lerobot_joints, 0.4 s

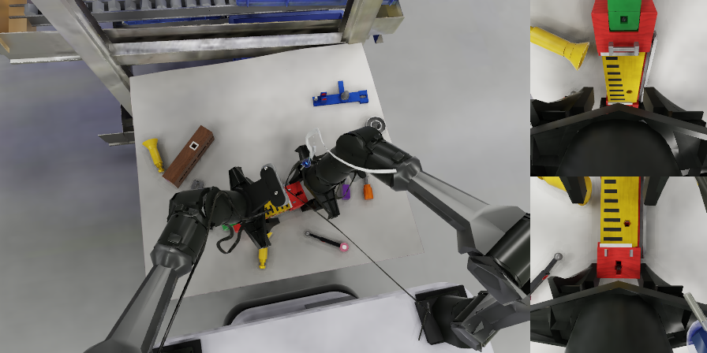R joints 28 113 -81 26 59 95, 309 -31 20, -9 37 -92, 98 21 -1, 50. L joints -27 97 -64 -32 49 71, 288 52 63, 8 -49 -87, 98 18 -1, 58. Camera 161 84 750, 27 -6 -96, -19 -98 1
{"right_j1.pos": 27.6, "right_j2.pos": 112.5, "right_j3.pos": -80.7, "right_j4.pos": 26.1, "right_j5.pos": 59.3, "right_j6.pos": 94.8, "right_grip.pos": 59, "left_j1.pos": -27.2, "left_j2.pos": 96.5, "left_j3.pos": -64.4, "left_j4.pos": -32.2, "left_j5.pos": 48.7, "left_j6.pos": 70.7, "left_grip.pos": 68}

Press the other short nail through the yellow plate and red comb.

{"right_j1.pos": 27.6, "right_j2.pos": 112.5, "right_j3.pos": -80.7, "right_j4.pos": 26.1, "right_j5.pos": 59.3, "right_j6.pos": 94.8, "right_grip.pos": 10, "left_j1.pos": -25.3, "left_j2.pos": 86.0, "left_j3.pos": -56.2, "left_j4.pos": -24.0, "left_j5.pos": 42.4, "left_j6.pos": 53.8, "left_grip.pos": 68}
